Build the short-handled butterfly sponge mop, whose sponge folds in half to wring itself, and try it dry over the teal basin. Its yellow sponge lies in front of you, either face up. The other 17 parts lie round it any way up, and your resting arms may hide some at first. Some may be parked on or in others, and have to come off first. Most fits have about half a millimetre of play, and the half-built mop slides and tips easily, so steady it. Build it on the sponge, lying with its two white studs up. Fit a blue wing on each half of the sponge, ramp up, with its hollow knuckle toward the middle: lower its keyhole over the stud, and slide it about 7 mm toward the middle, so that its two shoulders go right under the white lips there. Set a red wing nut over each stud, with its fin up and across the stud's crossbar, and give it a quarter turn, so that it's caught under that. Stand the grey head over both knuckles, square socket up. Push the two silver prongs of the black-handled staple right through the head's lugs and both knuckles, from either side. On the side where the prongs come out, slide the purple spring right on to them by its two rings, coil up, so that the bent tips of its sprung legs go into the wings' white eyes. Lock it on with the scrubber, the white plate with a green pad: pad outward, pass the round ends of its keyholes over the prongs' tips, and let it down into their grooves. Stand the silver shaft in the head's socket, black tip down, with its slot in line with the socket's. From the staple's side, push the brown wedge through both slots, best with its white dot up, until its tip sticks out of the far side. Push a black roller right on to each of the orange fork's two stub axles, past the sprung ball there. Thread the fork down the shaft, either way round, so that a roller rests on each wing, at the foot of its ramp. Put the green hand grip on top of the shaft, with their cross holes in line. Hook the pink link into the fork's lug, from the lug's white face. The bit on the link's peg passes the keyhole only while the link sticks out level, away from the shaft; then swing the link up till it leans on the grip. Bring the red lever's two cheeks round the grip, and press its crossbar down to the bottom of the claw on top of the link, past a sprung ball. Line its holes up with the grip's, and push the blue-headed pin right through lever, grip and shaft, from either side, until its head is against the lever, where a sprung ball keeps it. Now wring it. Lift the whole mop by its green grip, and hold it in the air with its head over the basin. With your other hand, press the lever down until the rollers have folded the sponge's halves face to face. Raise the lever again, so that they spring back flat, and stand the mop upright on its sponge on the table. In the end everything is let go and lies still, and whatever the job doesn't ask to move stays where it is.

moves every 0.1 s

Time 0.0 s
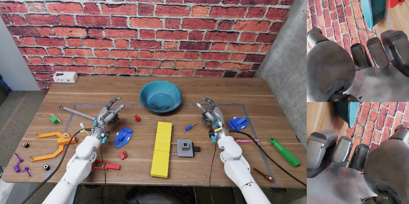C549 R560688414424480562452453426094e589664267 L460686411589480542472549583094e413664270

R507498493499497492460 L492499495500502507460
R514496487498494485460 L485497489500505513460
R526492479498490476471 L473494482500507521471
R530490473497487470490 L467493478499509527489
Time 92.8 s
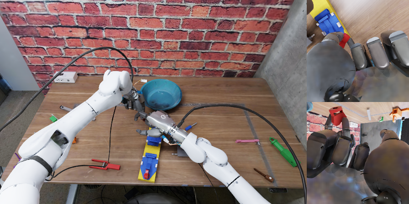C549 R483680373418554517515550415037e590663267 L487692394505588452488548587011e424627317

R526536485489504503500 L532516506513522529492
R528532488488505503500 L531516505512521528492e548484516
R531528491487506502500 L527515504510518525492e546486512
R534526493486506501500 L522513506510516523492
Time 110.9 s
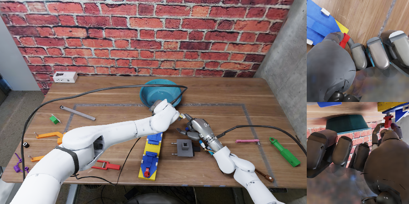C549 R533703392416538539482547414038e589660275 L502710398450587494508511599010e446628319

L500506499
L500506498
L500506498
L500507498
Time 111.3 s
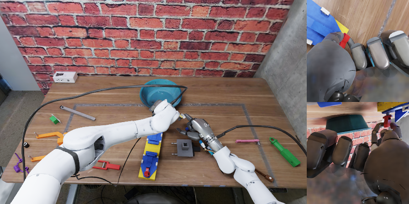C549 R533703392416538539482547414038e589660275 L502710399450587495508510599010e446629319

L500508498
L500500500
L500500500500500500492
hold
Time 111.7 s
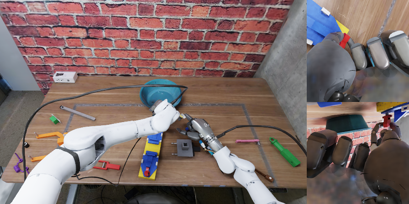C549 R533703392416538539482547414038e589660275 L503710399450587495508510599010e447629319

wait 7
L500499500
L500497500
L500496500
L500495500
L500495501
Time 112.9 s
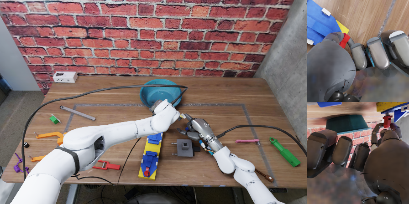C549 R533703392416538539482547414038e589660275 L503710399450587495508510599010e446629319

L500496502
L499497502
L499497501
L500498501
L500498501
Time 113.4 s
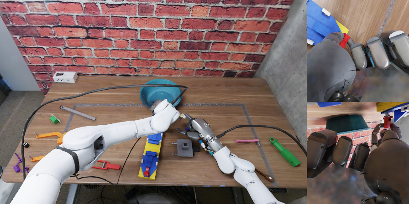C549 R533703392416538539482547414038e589660275 L503709399451587495508510599010e446628319

L500498502
L500498502
L500498502
L500497501
L501497501
L501498501
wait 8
L500500499501501500492
L501501498501503501492
L501502498
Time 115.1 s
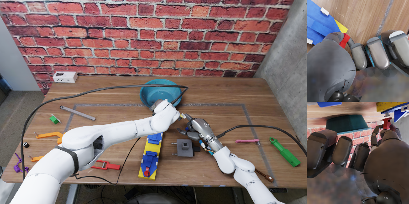C549 R533703392416538539482547414038e589660275 L503709399450587497509509599010e446628319

L500503499
L500503500
L500503500
L499504499
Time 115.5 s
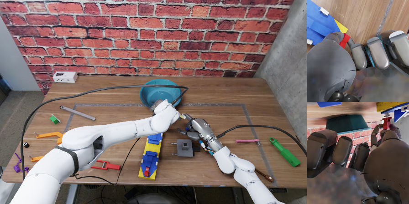C549 R533703392416538539482547414038e589660275 L503709399450586497510509599010e446628319

L500504498
L500505498
L500505499
L500506499
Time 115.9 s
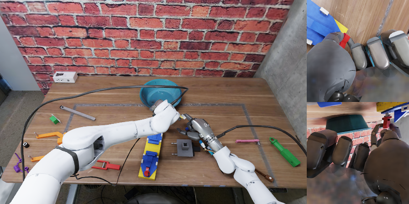C549 R533703392416538539482547414038e589660275 L503709399450586497510509599010e446629319

L500506498
L500506498
L500506498
L501507498
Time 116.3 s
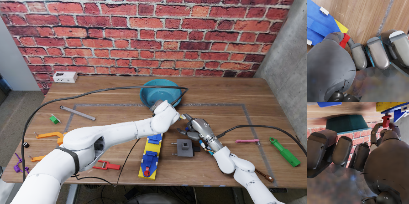C549 R533703392416538539482547414038e589660275 L503710400450586498510509599010e446629319

L500508498
L500509497
L500500500500500500493
L500500500
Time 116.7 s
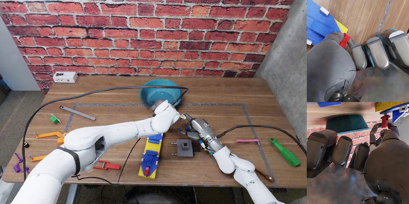C549 R533703392416538539482547414038e589660275 L503710400450587498510508599010e447629319

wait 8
L500498500
L500497500
L500495500
L500494500
L500495501
L500497501
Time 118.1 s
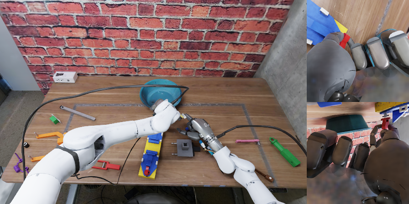C549 R533703392416538539482547414038e589660275 L503709400450586498510508599010e446628319

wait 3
L500500500
L500501500502501500493
L500502499
L500504498502501499493
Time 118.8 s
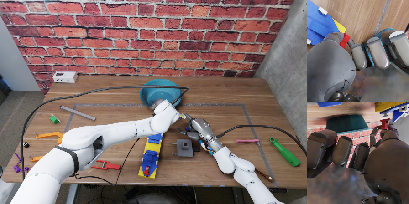C549 R533703392416538539482547414038e589660275 L504708400450587500511506599010e446628319

L500505498
L500505498
L500504499
L500504499
